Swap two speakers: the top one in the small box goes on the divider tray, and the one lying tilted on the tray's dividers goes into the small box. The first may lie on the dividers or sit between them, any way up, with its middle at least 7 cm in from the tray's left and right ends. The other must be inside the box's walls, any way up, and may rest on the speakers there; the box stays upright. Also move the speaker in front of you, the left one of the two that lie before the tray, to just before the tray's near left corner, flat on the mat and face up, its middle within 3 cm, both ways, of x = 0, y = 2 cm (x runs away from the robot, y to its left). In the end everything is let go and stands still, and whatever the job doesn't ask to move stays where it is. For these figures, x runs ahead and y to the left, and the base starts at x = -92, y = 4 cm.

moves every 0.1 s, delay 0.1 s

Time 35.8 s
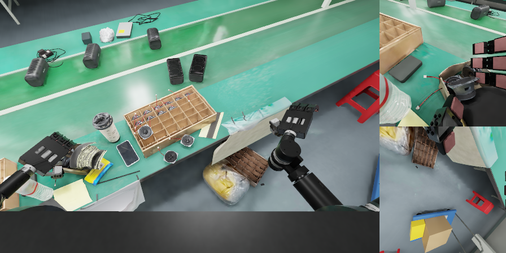C556 R625699377490564576599500513117e619654259 L339705339540591514547493412073e360649213 E500556

L496502501498502502500
hold
hold
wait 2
L496497502498505499500
L492495503495509499500
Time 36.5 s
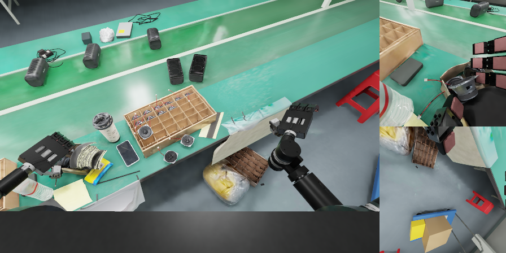C556 R625699377490564576599500513117e619654259 L338705340539592509543491410073e357649216 E500556

L490497503495509499500
L492500503495509499500
L494501502496508499500
L494501502497506499500
L497501501498503499500
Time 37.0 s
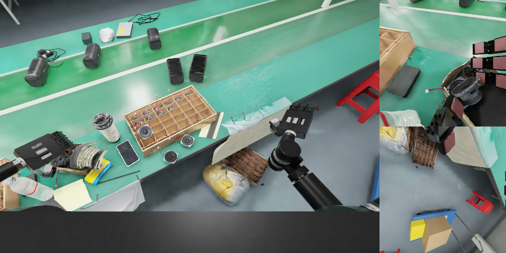C556 R625699377490564576599500513117e619654259 L334705340541591495528482406073e345645223 E500556

L498500502
L500500501
hold
hold
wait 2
L499501501500500500492
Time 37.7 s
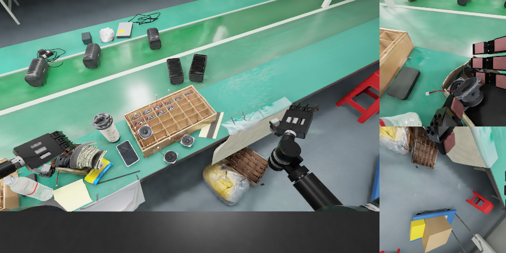C556 R625699377490564576599500513117e619654259 L334705341542591493526481406073e343645225 E500556

L498501502500500500492
L498500503500500500488
L498499503500500500487
L499498502500500500496
L499498502500500500495
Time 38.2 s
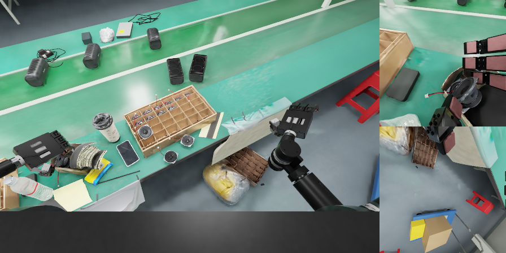C556 R625699377490564576599500513117e619654259 L333705342542591493526481406050e343645226 E500556

hold
hold
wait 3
L500496500
L500492500
L499486501
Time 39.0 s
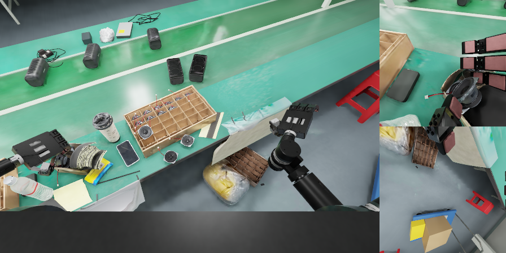C556 R625699377490564576599500513117e619654259 L333703342542590493526481406048e342644226 E500556

L499481501
L499479501
L500478501
L500481500
L499485500
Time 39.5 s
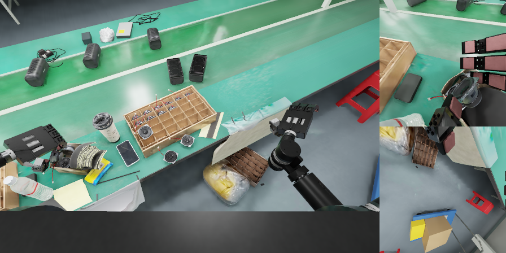C556 R625699377490564576599500513117e619654259 L333693343542590493526480406048e340643225 E500556

L499492500
L499498500
hold
hold
L504484499500501501500
L508468499501502502500
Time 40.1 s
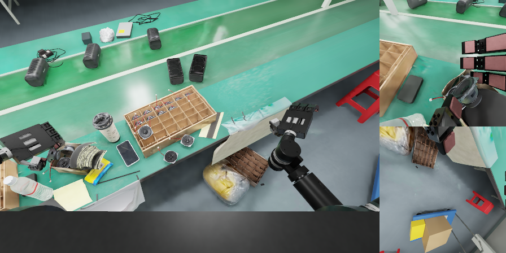C556 R625699377490564576599500513117e619654259 L333689342542591493526480405048e338642225 E500556

L512463499502503503500
L515464498501504503500
L526472499502506504500
L536479501503508504500
L544489502503509504500
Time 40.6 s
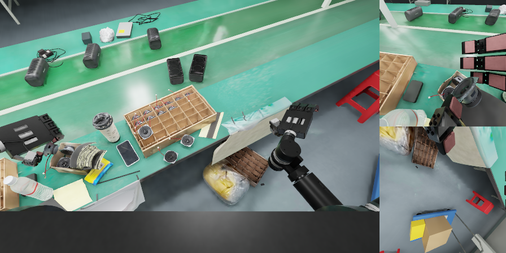C556 R625699377490564576599500513117e619654259 L346671341536593492518485403048e337641225 E500556

L547494503503509505500
L549496502503509505500
L548496502503509505500
L549496502503509504500
L549496503503509504500
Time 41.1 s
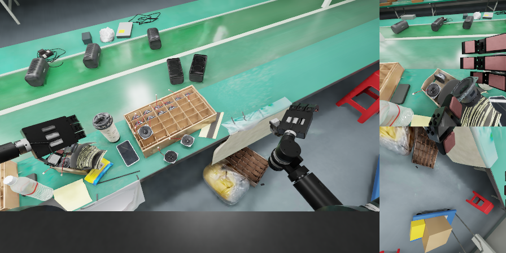C556 R625699377490564576599500513117e619654259 L369669342526596492504491401048e343646229 E500556

L549498507503509505500
L548499510504509505500
L548501515504509504500
L547504519504508503500
L546505523504508503500
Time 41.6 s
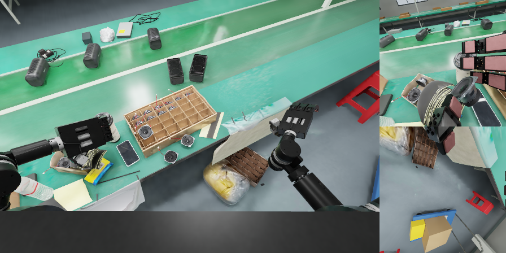C556 R625699377490564576599500513117e619654259 L394669347517598495488497401048e355651239 E500556

L546506524503509504500
L546506524504509504500
L545506524504508504500e530504524
L545506523503508504500
L546505523504508503500
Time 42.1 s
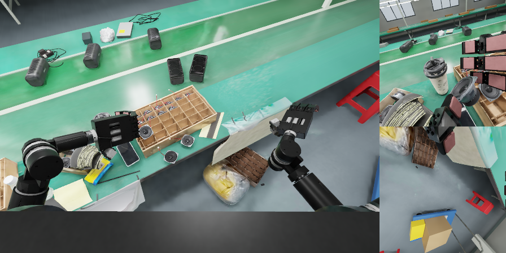C556 R625699377490564576599500513117e619654259 L418672360509600500473502404048e369654252 E500556

L545506524504508503500
L544507524503508504500
L542508526503507503500
L539509528503506503500
L536512530503505503500
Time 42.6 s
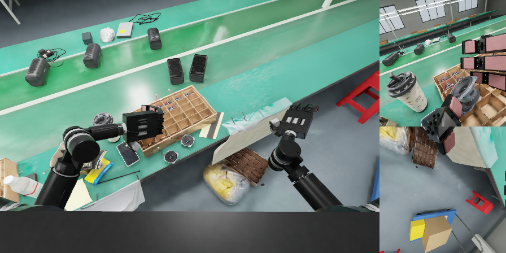C556 R625699377490564576599500513117e619654259 L441677373503600505459506409048e382652265 E500556

L533513531502505502500
L531514531502504502500
L530513532502503502500
L527514526501503502500
L523514522501502501500
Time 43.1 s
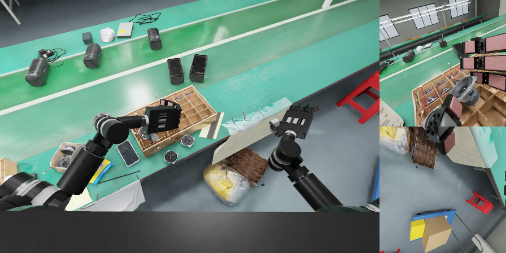C556 R625699377490564576599500513117e619654259 L459685390498599510451508413048e393646280 E500556

L518514516
L515515512
L508509506
L503502501
hold
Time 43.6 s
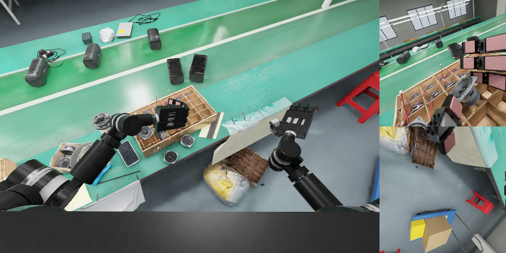C556 R625699377490564576599500513117e619654259 L465690395498599510451508413048e399642285 E500556

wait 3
L502511501
L504522503500501501500
L503521501
L501515500
L499508499500500500517
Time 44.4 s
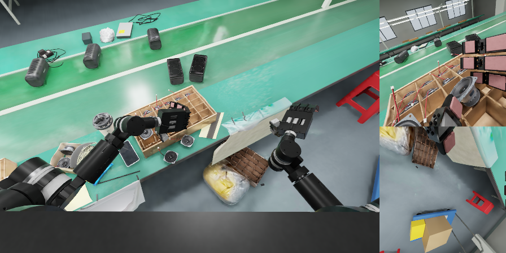C556 R625699377490564576599500513117e619654259 L466698396497599511450508414048e400642286 E500556

L499502498500500500517
L497500495500500500522
L495499493500500500516
L496500496500500500505
hold
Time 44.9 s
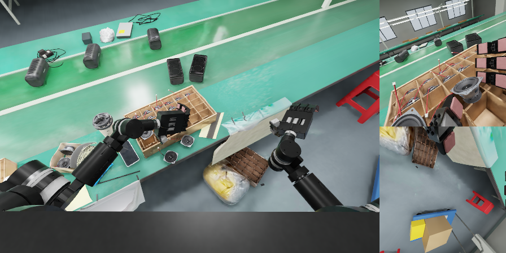C556 R625699377490564576599500513117e619654259 L465698394497599511450508414082e399643284 E500556

hold
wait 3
L503497502
L505495505
L504478502
L503463498
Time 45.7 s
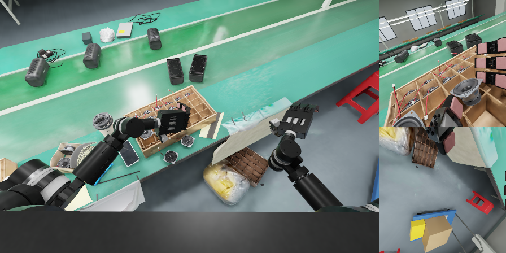C556 R625699377490564576599500513117e619654259 L466696395498599510450508414081e399643285 E500556

L499470484497504497500
L495481469493508494500
L491495462491510493500
L491504459490511493500
L491507458489510493500
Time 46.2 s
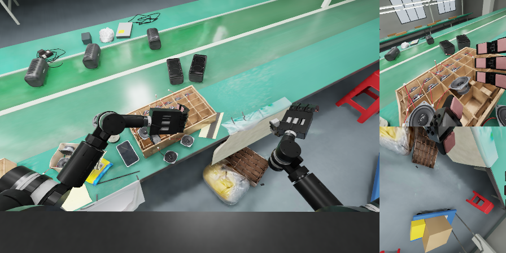C556 R625699377490564576599500513117e619654259 L464686379508600496438502421081e389645282 E500556

L491507459489510493500
L491507459490511492500
L491506459490511492500
L491507458489511493500
L491507458489511493500
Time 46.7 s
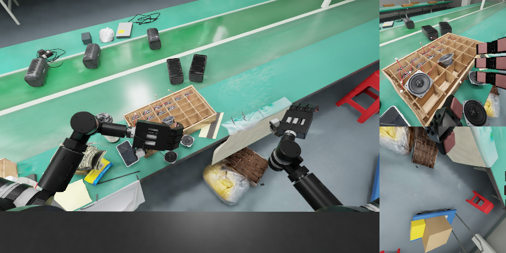C556 R625699377490564576599500513117e619654259 L460689358518595476424498435081e378647277 E500556

L491507459489510492500
L492507459489510492500
L495504476494506496500
L498502495
hold
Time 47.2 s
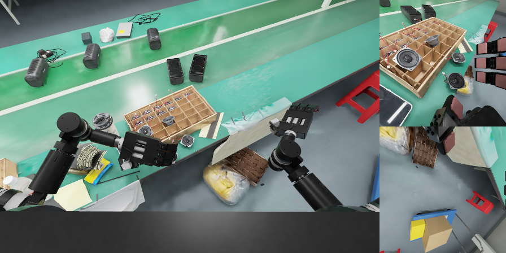C556 R625699377490564576599500513117e619654259 L457692341522588458415497448081e373648274 E500556

hold
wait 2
L506508505501493500500
L512516510502486500500
L514519509501485500500
L515519509501485499500
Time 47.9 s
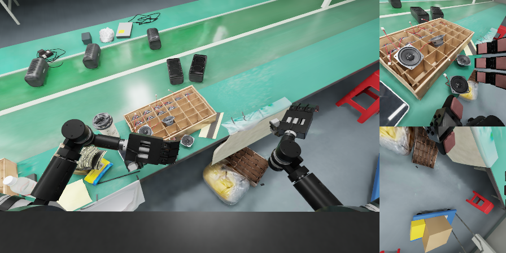C556 R625699377490564576599500513117e619654259 L460696344528589464423498437081e375651269 E500556

L515519509502484499500
L514520509502484500500
L515520509502485500500
L515519509501485499500
L509523504500491499500
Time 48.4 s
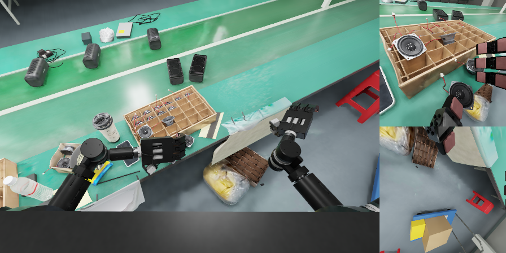C556 R625699377490564576599500513117e619654259 L467706350537590477445502417081e384655258 E500556

L503528499
L500525498
L499520498
L499514499
L500511499
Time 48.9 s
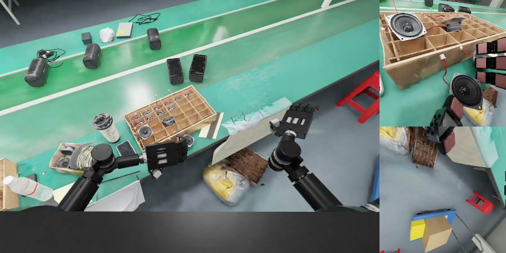C556 R625699377490564576599500513117e619654259 L468718351539590479449502414081e389655256 E500556

L500506500500500500483
L500501500500500500483
hold
hold
hold
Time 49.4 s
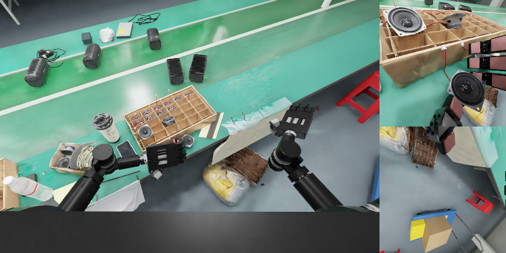C556 R625699377490564576599500513117e619654259 L469720351539590479449502414064e389655256 E500556

hold
hold
L500501500500500500484
L500500500500500500484
hold
hold
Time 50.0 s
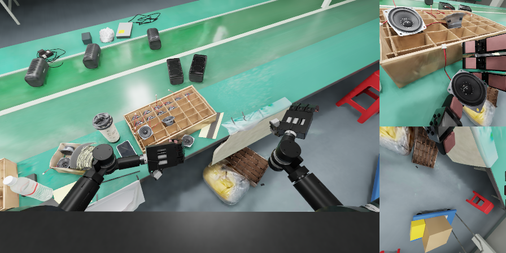C556 R625699377490564576599500513117e619654259 L469720351539590479449502414048e389655256 E500556

hold
L501491498
L502480496
L501487498
L500497500
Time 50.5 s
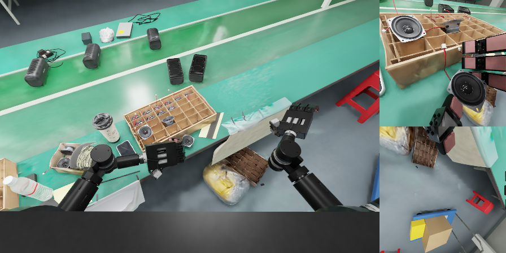C556 R625699377490564576599500513117e619654259 L469715350539590479449502414048e387655255 E500556

hold
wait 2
L486501496500507501500
L473501492500515502500
L467501493500516502500
L467501493500515502500
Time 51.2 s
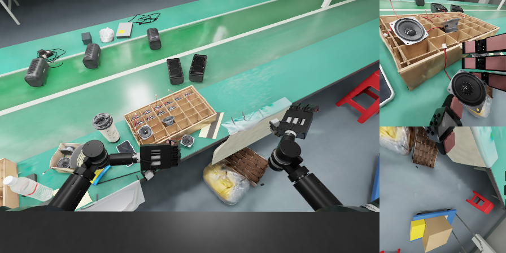C556 R625699377490564576599500513117e619654259 L462715347534590474437501422048e382654259 E500556

L467501492500516502500
L467501492500516502500
L474504495499512502500
L482508497499508502500
L491510499500504501500
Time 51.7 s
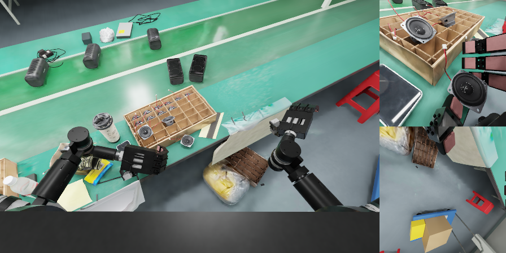C556 R625699377490564576599500513117e619654259 L447717342523591465419498442048e372650270 E500556

L498511500
L498506499500500500520
L496501498500500500520
L495497498500500500521
L494495497500500500514
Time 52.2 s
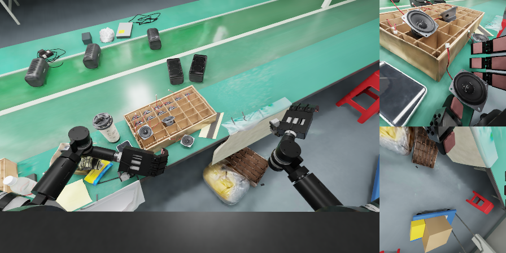C556 R625699377490564576599500513117e619654259 L444720342521591465417498444073e371649272 E500556

L496497498500500500505
hold
hold
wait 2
L500486499
L500472498
